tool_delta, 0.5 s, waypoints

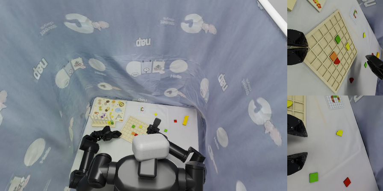R 111 1385 528, 20 80 56, 89 9 -45, 36. L -185 1423 479, 74 61 28, 35 1 -94, 0. Camera 1438, 1 85 52, 100 -1 0

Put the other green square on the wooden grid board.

R523591525492507493503 L495501501500499499500
